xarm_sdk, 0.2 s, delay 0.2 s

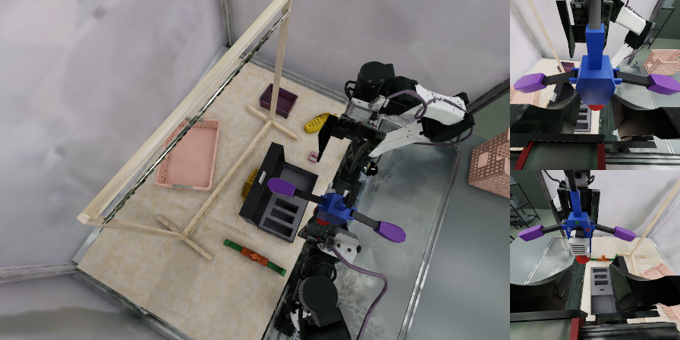R 125 -68 416, -7 100 -7, 100 7 0, 78. L 85 65 407, 7 -99 -10, -100 -8 3, 62. Camera 206 209 1007, 14 -27 -95, -89 -46 0
right.set_servo_cartesian([124.5, -68.5, 416.4, -179.8, -86.2, 93.6])
right.set_gripper_position(752)
left.set_servo_cartesian([84.8, 64.8, 406.9, 162.0, -83.7, -67.7])
left.set_gripper_position(597)

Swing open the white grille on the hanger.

right.set_servo_cartesian([141.7, -24.8, 400.9, -120.7, -87.0, 35.2])
right.set_gripper_position(0)
left.set_servo_cartesian([83.7, 64.8, 417.5, 173.6, -85.8, -79.9])
left.set_gripper_position(208)
